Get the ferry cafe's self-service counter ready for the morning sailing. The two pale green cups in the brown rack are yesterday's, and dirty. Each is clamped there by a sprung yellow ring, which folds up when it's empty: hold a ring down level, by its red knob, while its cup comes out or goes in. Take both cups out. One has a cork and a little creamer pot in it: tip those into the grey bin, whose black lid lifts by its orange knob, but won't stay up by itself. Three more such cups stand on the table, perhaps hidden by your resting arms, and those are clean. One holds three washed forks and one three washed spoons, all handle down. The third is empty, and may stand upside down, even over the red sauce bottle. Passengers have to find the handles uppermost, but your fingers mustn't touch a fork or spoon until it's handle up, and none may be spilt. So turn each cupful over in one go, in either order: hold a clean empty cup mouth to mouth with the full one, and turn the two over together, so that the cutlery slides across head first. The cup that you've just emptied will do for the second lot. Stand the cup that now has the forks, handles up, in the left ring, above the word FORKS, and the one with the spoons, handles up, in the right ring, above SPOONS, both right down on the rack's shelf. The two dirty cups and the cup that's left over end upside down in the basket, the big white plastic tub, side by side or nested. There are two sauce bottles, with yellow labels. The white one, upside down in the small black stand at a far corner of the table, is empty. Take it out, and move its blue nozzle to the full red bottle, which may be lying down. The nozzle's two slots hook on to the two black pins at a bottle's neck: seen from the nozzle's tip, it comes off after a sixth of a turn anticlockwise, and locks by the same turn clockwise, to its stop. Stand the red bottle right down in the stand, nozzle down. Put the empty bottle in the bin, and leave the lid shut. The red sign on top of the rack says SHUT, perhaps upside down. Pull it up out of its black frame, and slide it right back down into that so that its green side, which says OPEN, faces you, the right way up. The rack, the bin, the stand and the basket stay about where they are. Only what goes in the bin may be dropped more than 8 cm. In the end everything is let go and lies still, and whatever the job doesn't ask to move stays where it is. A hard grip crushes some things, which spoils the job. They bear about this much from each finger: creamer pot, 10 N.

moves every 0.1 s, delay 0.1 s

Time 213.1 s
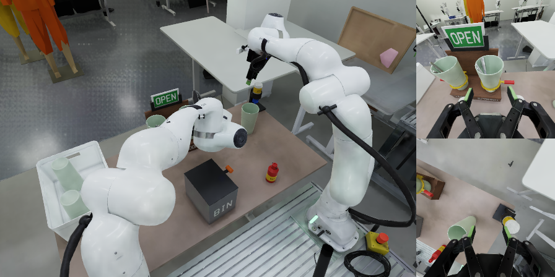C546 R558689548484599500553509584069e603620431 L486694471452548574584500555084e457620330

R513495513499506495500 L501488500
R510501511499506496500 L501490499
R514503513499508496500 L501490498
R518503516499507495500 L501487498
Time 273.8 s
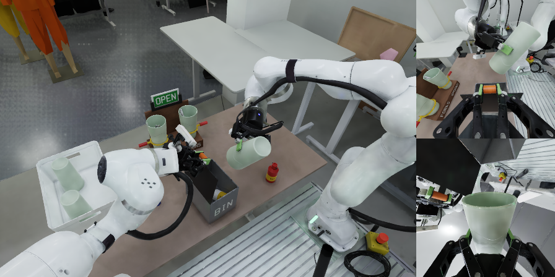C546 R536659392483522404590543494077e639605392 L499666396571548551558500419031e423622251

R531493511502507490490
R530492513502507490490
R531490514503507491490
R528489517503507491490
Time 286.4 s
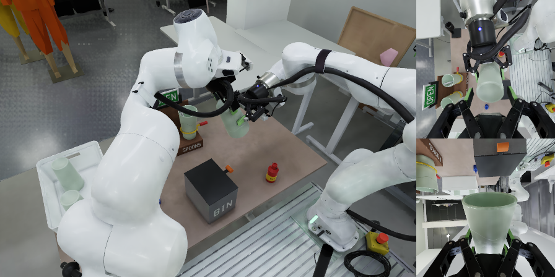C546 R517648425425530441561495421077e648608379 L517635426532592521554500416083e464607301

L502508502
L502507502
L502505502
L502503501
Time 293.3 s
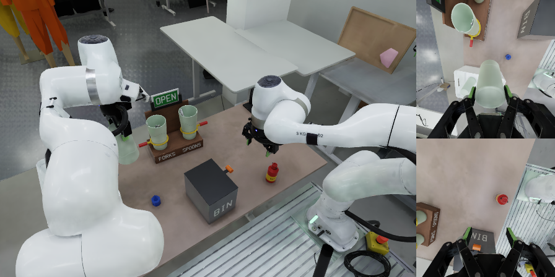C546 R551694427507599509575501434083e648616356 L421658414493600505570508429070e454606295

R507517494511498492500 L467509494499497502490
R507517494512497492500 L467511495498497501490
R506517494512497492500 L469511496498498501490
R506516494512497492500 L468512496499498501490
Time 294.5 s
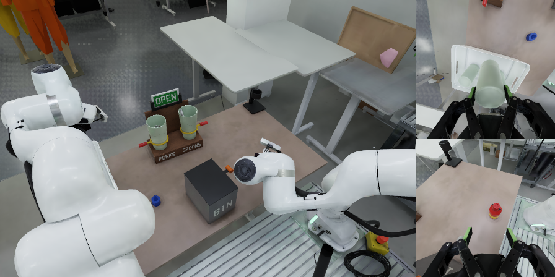C546 R559715417536575556584501446083e642621347 L384678407493600500578506438070e449608303

R507515495512498492500 L486531501500498496490
R507515496512498492500 L491533501500498496490
R506514497512498493500 L494533502501499496490
R507513499512498493500 L498533501
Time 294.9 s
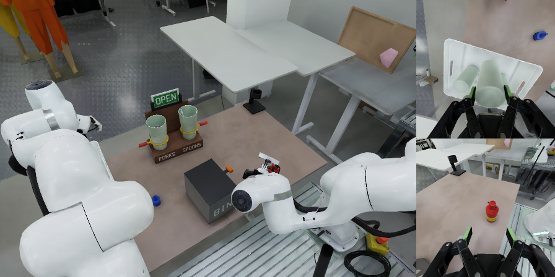C546 R562721415541560569586500449083e636623343 L379691407499600500580501440070e448610308

R507511500511498494500 L498528501
R505508502508499496500 L500520502
R505505504507499496500 L500515502
R505504505507499496500 L500514501
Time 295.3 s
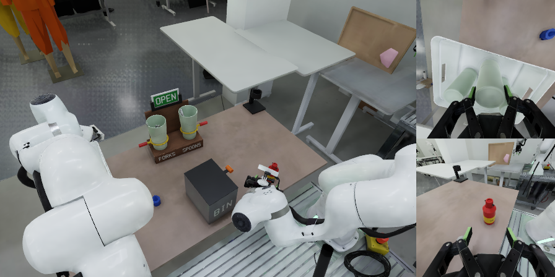C546 R565726415544545578587499451083e631627339 L379702407500600501580500440070e447611311

R504504505507499497500 L499514501
R503503504506499498500 L499512501
R501501503504499499500 L499505501
R501501505504499498500 L499504501
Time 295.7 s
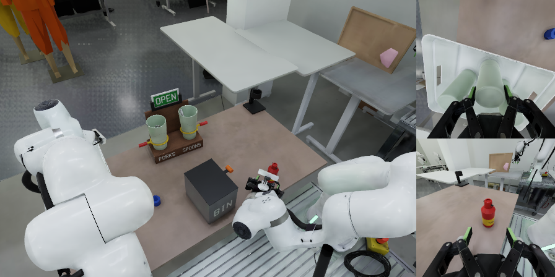C546 R567728416544538581588500452083e629630336 L379707407500600501580501440070e447611312

R502500507505499498500 L499505501
R503501508506499497500 L499508501
R503501507506499497500 L499508501
R503502507506499497500 L499507501
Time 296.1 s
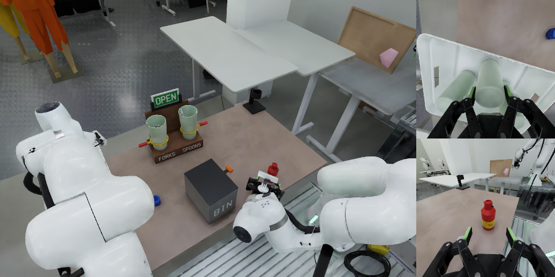C546 R568729418545532584588499453083e627633333 L379709407500600501580501440070e447611312

R501500505504500499500 L499504501
R500499502 L499501501
R499498500
hold
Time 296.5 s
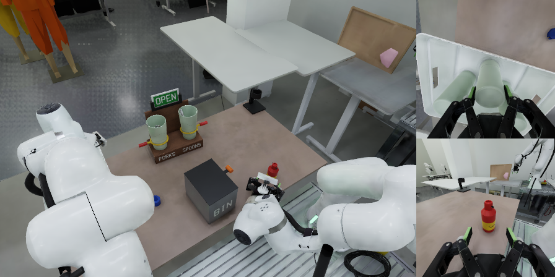C546 R569730420545527585589500453083e626635331 L379710407500600501580501440070e447612313

hold
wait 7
R500500500500500500491 L500501500500500500514
R500500500500500500491 L500501500500500500514
R500500500500500500493 L500501500500500500514
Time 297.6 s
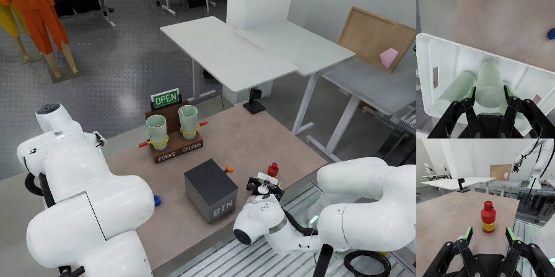C546 R569729420545527585588500453078e626635331 L379710407500600501580500440072e447612313

L500500500500500500509
L500497500
L500498499
L500498499
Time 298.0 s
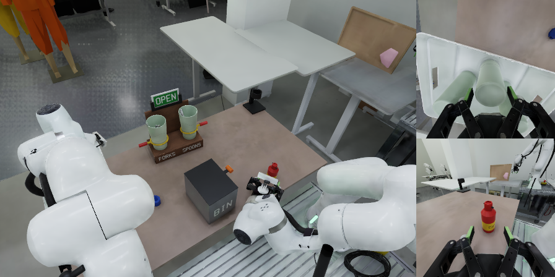C546 R569729420545527585588500453074e626635331 L379711408500600501580500440084e447612313

L500500500
L501500500
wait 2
R501501502 L500485500
R502501504 L500471500
R502502504 L502461499500497500500
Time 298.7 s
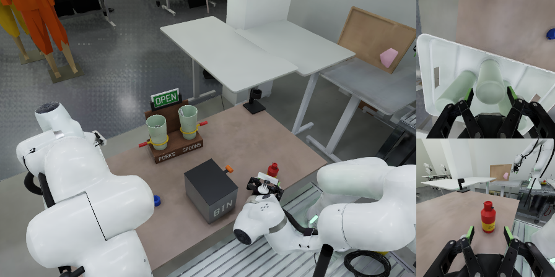C546 R569729420545527585588500453074e626635331 L379707408500600501580501440084e447611312

R501502504 L503464498499494500500
R500502503 L503468499499494500500
R501502505 L515475498499493500500
R502502506 L526482495500490500500
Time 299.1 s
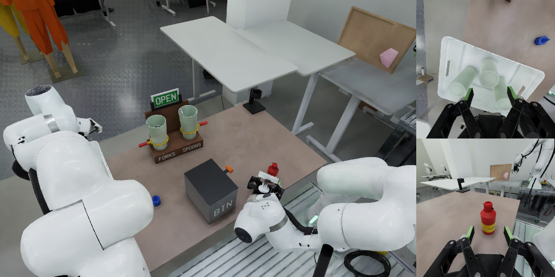C546 R570730421545527585588500453074e626636331 L381692407501600501584500446084e448610308

R502503506 L533496494500490501500
R501503506 L531504494500491501500
R501503506 L530511495500490501500
R502503506 L530511496500490501500
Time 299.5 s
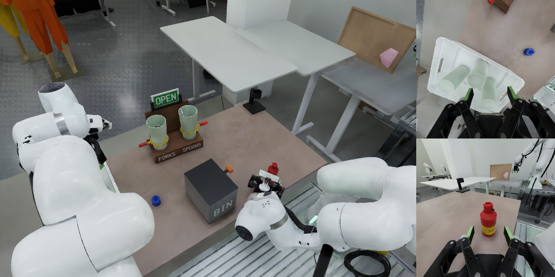C546 R571731424545527585588500453074e626636331 L395691405501600501592500461084e450607299

R502503506 L529511495500491501500
R502503506 L528512495500491500500
R502503506 L529513495500490500500
R502503506 L529513495501490501500
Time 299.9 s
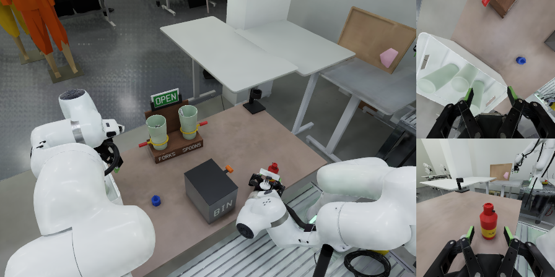C546 R572732426545527585588500453074e625636330 L408696403501600500597499475084e451606293

R502503506 L529513495501491501500
R502503506 L529513494500491500500
R502502505 L528514495500490500500
R502502505 L529513496500490501500
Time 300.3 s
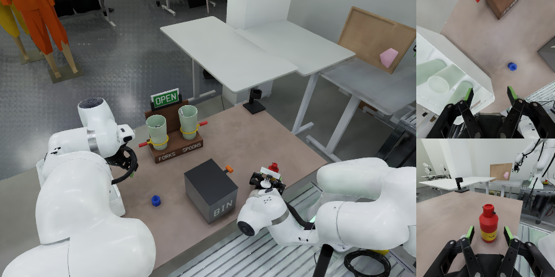C546 R573732428545527585588500453074e625636330 L419701401501600500599499487084e452606288

R502502505 L529514495501491501500
R501502506 L528514495501491501500
R501502505 L527516496500490500500
R501502505 L527517496500490500500
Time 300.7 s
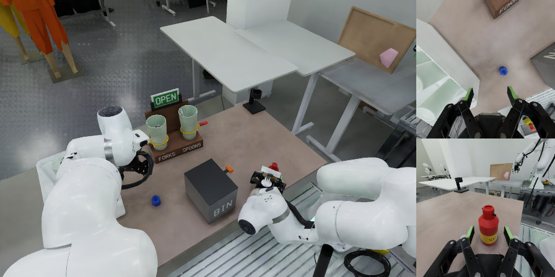C546 R574733430545527585588500453074e625637330 L433708398500600500600500504084e453605286

R501502504 L525518497500491500500
R501502504 L524521497501491500500
R500502502 L514513498501494500500
R500502502 L510513499501495500500
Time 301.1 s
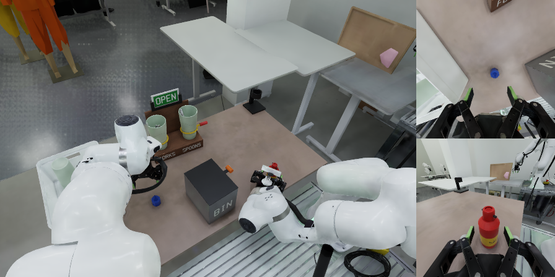C546 R575733432545527585588500453074e624637330 L442715397500600501599500515084e454605286

R500502502 L508514499500494500500
R501502503 L511519499500494500500
R501501502 L507512501500497500500
L503508502500498500500
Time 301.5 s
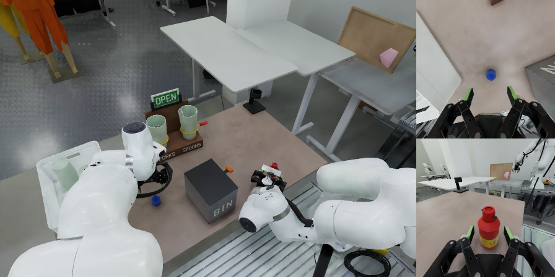C546 R575734432545527585588500453074e624637330 L445720396500600500598500522084e455605287

R499501501 L501508501500497500500
L502511501500496500500
R500501502 L502510501
L502507501501498500500
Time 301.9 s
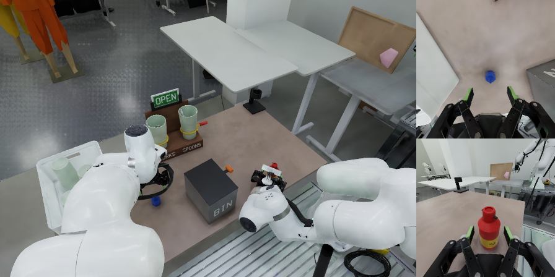C546 R575734433545527585588500453074e624637330 L446724396500600500597500526084e455605289

L502508501500497500500
L502509501
R500501501 L501507502500498500500
L501503502
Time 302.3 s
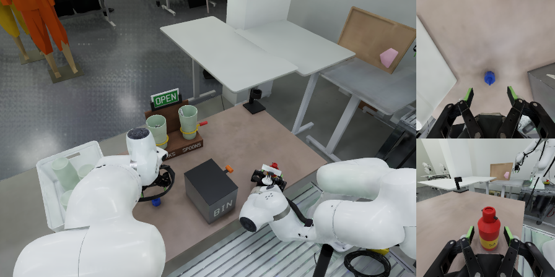C546 R575734433545527585588500453074e624637330 L446727396499600500596501529084e455606291

hold
hold
hold
R500500500500499500460 L500500500500500500479
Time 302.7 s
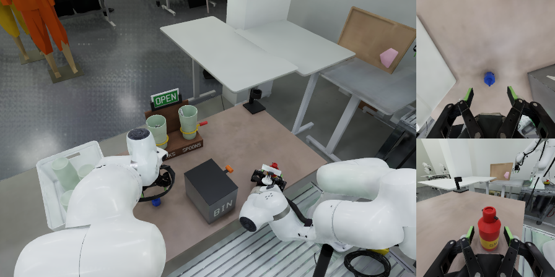C546 R575734433545527585588500453074e623637330 L446727396499600500596501530084e455606291

R500500500500499500460 L500500500500500500479
R501500500500500500460 L500500500500500500481
R500500500500500500460 L500500500500500500490
R500500500500500500460
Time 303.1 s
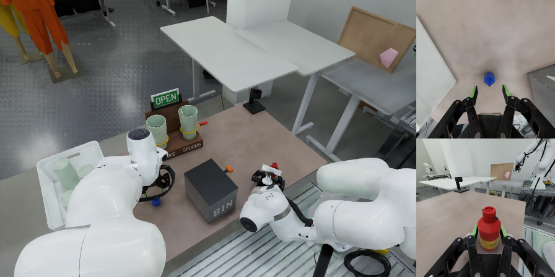C546 R575734433544527585589500454051e624637330 L446727396499600500596501530063e455606291

R500500499500500500460
R500500499500500500460
R500500499500500500460
hold
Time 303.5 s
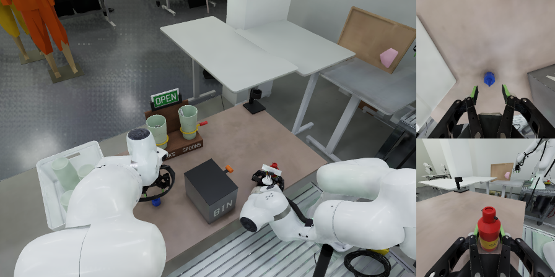C546 R575734433544527585589500454047e624637330 L446727396499600500596501530062e455606292

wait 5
R500494500 L500510500
R500489500 L499519500
R500485501 L499524500
R501486501 L499519501501499499500
R501488502 L500512501
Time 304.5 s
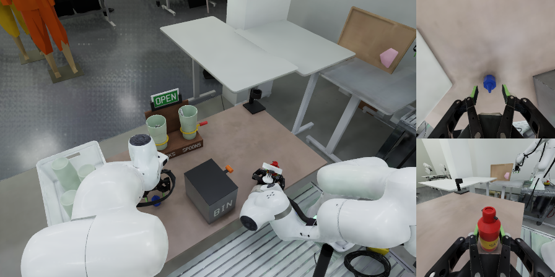C546 R575729433545527585589500454047e627636330 L446735396500600500595500530062e456606295

R500492501 L499506500
R500493501 L500505501
R500492501 L500504501
R500490501 L500506501
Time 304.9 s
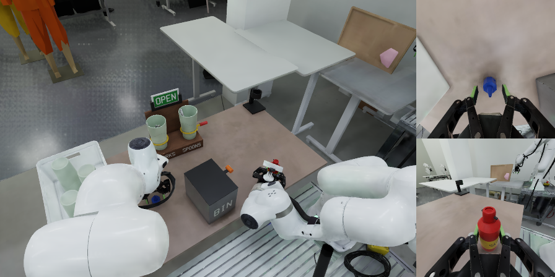C546 R575727433545527585589500454047e630635331 L446737396500600501595500531062e456606297

R500491502 L500506500
R501492502 L500505500
R500491502 L500505501
R500493501 L500503501
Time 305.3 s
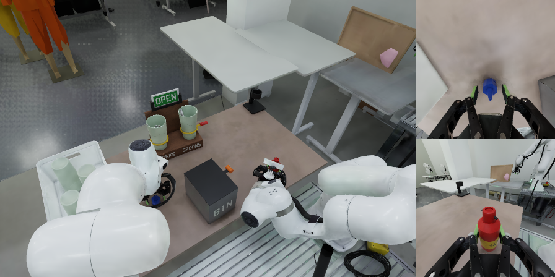C546 R575724433545528585589500454047e632635331 L446739396500600501595500531062e456607298

R500496501
R500498502
R500499502
R500499502
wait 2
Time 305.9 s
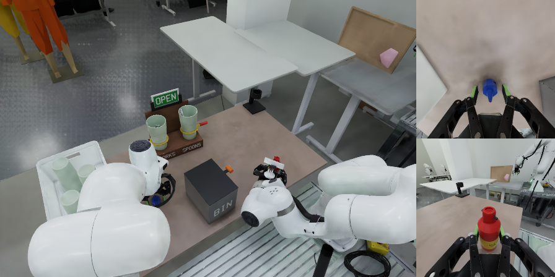C546 R576723433544527585589500454047e633635331 L446740396500600501595500531062e456607299

hold
hold
hold
L500500500500500500460
L500500500500500500460
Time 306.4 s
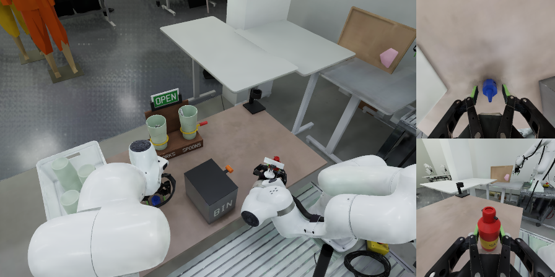C546 R575723433544527585589500454047e633635331 L446740396500600501595500531061e456607299

L500500500500500500460
L500500500500500500460
L500500500500500500460
L500500500500500500464
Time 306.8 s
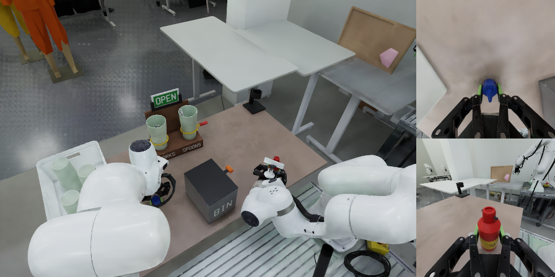C546 R575723433544527585589500454047e633635331 L446740396500600501595500531036e456607299

L500500500500500500464
L500500500500500500465
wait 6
L500493500
L500485500
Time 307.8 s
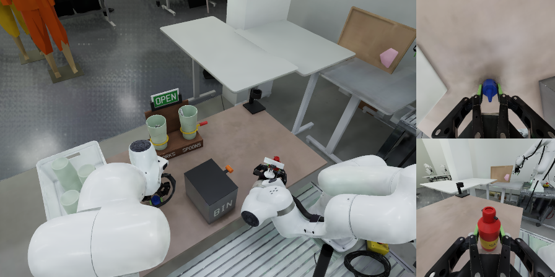C546 R575723433544527585589500454047e633635331 L446739396500600501595499531036e456606297

L500474499
L499470499
L499482499
L499496499
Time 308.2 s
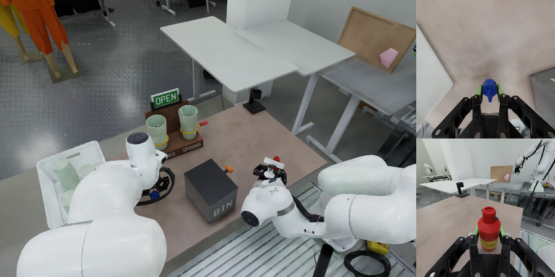C546 R575723433544527585589500454047e633635331 L446730396501600501595499530036e455606293

L499504499
hold
hold
hold
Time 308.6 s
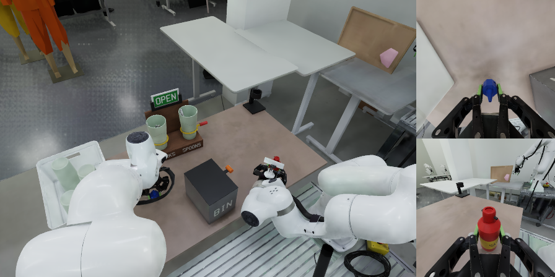C546 R575723433544527585589500454047e633635331 L446730396500600501595499531036e455606291

hold
R492481502501498494490 L507489505505499498490
R483462503501495487490 L514478510510498495490
R478451502502494484490 L519472511513498493490
R478453502502493484490 L518474509513498493490
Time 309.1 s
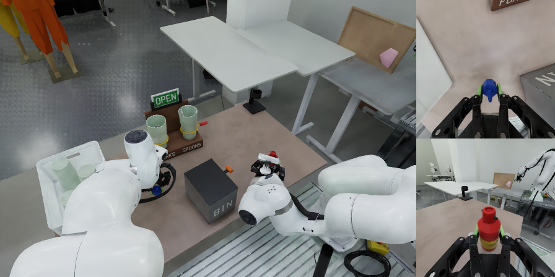C546 R571713434543520588590489459047e633635331 L449723400504599511594493532036e455605287

R479455504503492484490 L518475512514499494490
R478455505503491485490 L518474512513499494490
R478457505503491485490 L518473512513499493490
R478459505502490485490 L518473512513500493490
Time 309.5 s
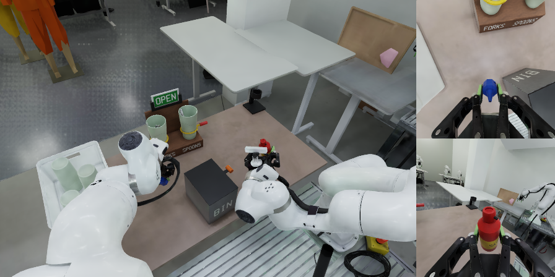C546 R561694436535507594590468469047e636634332 L457711405512595530592478532036e453606276

R476462506502490485490 L519473511514500493490
R476463507503489486490e511501500 L518472511513500494490
R476466508504489486490e510503499 L518471512513501494490
R475468508504488486490 L518471513513501493490
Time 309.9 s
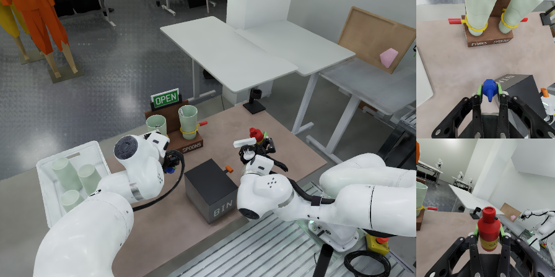C546 R550677439520497598584449481047e641634333 L464699410520585548590464526036e450607269

R475470509503488487490 L518472513514501493490
R474471510503488487490 L518472512514502494490
R474473510504488487490 L519470512513502493490
R474476510505487488490 L518469512513502493490
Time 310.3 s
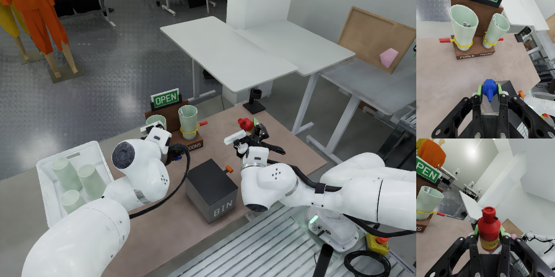C546 R538663443499488599572431493047e644633333 L473684417529570565586451514036e443609266

R475479511505487489490 L517470512513502493490
R476481511504488489490 L516472512512502493490
R484489508502493493490 L511483508507502496490
R483489508503493494490 L510482509507502496490
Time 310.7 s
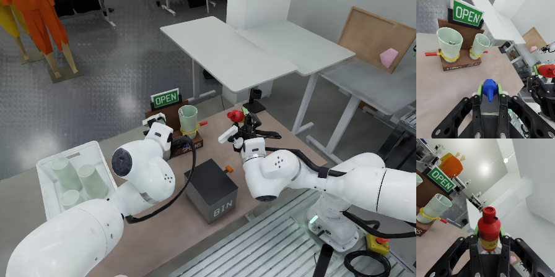C546 R529656446482484597563422499047e644633334 L479673421536557574582443504036e435611267

R477488508505490491490 L512475511510502495490
R482490508503491494490 L512480509509502495490
R483491510503492494490 L511484508507503495490
R477491507506490492490 L511476510509503495490
